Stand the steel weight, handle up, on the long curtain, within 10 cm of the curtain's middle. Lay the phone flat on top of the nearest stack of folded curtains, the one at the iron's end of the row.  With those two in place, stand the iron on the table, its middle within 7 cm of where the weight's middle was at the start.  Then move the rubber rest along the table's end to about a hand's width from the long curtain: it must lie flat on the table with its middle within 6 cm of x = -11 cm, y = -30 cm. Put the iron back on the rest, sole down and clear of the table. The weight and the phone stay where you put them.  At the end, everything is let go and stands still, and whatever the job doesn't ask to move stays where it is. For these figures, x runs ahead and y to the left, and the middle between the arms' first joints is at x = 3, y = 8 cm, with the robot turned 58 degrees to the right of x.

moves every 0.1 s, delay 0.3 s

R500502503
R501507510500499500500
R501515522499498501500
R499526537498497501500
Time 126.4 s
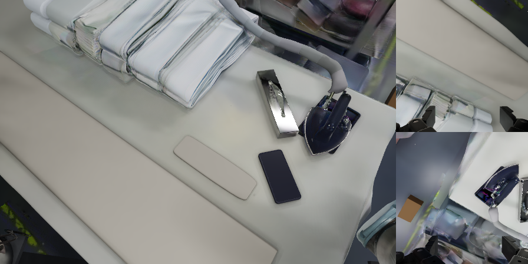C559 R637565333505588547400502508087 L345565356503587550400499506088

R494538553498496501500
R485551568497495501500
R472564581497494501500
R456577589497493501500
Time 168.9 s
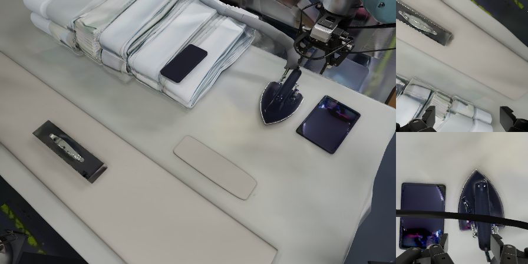C559 R575627384500600499423501564062 L345565356503587550400499506088

R502498500
hold
hold
hold
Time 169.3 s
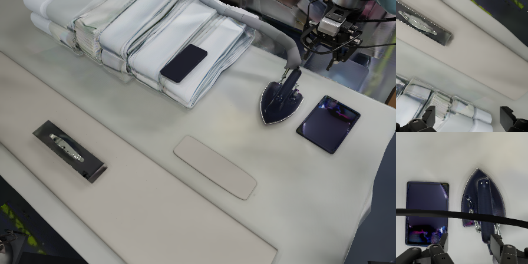C559 R578624385500600499424501565062 L345565356503587550400499506088

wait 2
R509510504
R534535511501501500500
R568569517501502500500
R600602516
R587589511
R598598502500503500500
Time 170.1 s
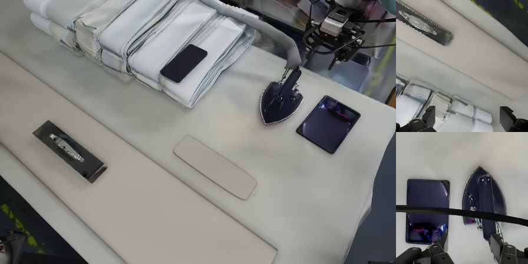C559 R581626386500600500424500565062 L345565356503587550400499506088

R571572497
R574573491
R562562489
R546546490
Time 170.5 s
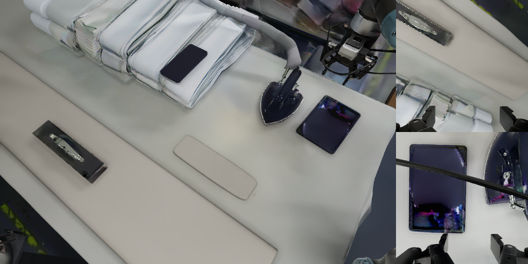C559 R605650389500600500425500567062 L345565356503587550400499506088

R529531492
R515518495
R507510497
R503505498
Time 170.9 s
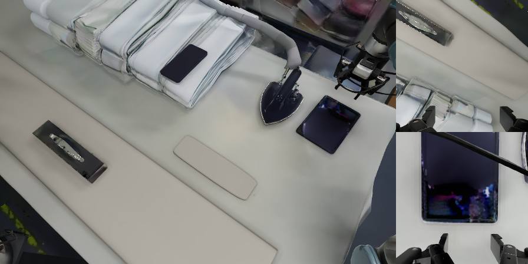C559 R618662388500600500426500567062 L345565356503587550400499506088

R501503499
R500502499
hold
hold
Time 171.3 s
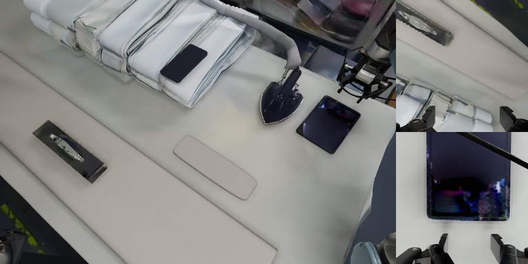C559 R621665387500600500426500567062 L345565356503587550400499506088

hold
hold
hold
R500503500
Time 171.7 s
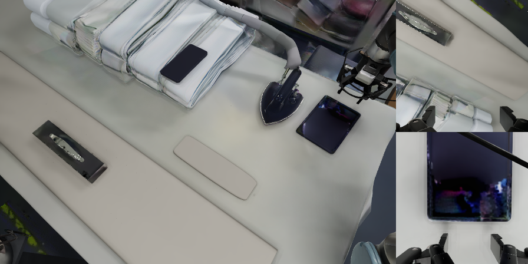C559 R621666387500600500426500567062 L345565356503587550400499506088

R499507500
R499510500
R500512500
R500512501
R500511501
R499508500
R499506499
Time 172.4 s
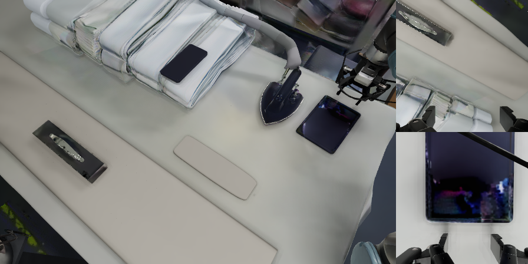C559 R621668386500600500426500567062 L345565356503587550400499506088

R498504498
R497502497
R494501494
R492501492
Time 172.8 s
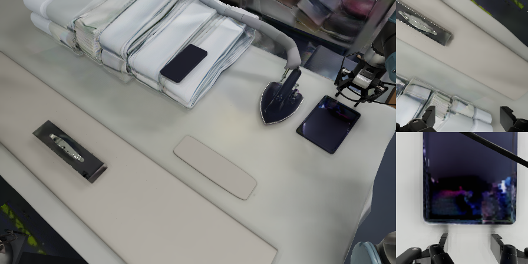C559 R621670387500600500426500567062 L345565356503587550400499506088

R488500490500499500500
R485499489500497500500
R482498488500496500500
R481498487500495500500
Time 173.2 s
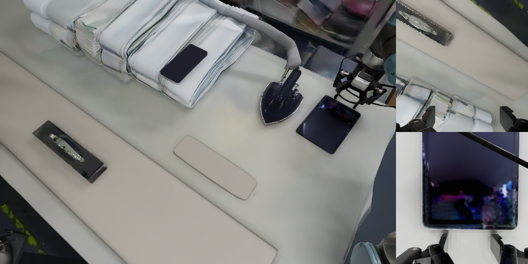C559 R619671385500600500426500567062 L345565356503587550400499506088

R482498488500495500500
R482499487500495500500
R482499487500495500500
R481499486500494501500
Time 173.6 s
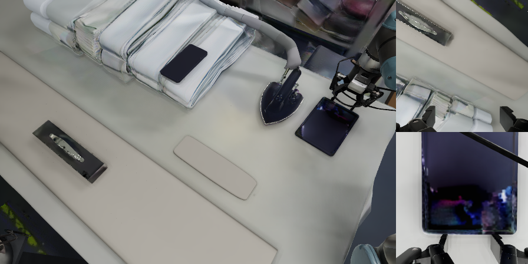C559 R615671382500600500424500565062 L345565356503587550400499506088

R481499485500494500500
R483499487500495500500
R484499486500495500500
R484499485500496500500
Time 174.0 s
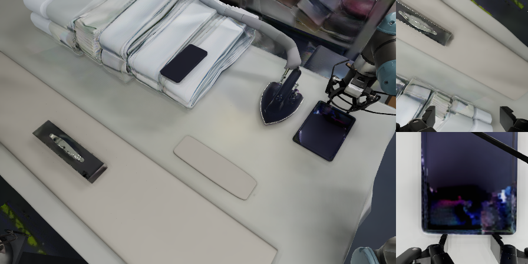C559 R611671379500600499422500562062 L345565356503587550400499506088

R483499484500496500500
R483499484501496500500
R485499486501496500500
R485499485501496500500
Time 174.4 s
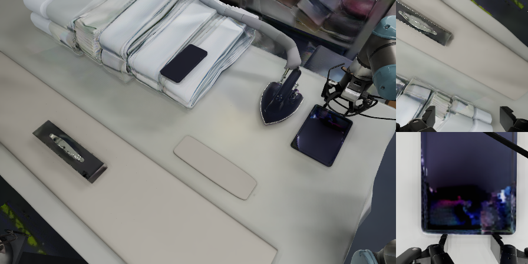C559 R607671376500600499419500559062 L345565356503587550400499506088

R485499484500497500500
R484499483500497500500
R484499482500497500500
R486499485
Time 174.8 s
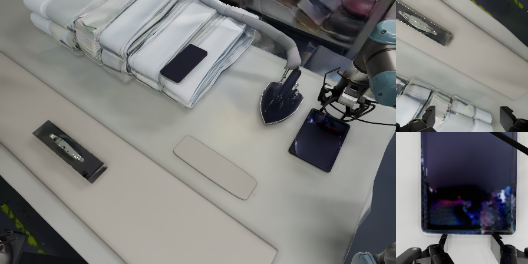C559 R604671372500600500417500556062 L345565356503587550400499506088

R486499484
R486499484500498500500
R486499482
R485499481500498500500
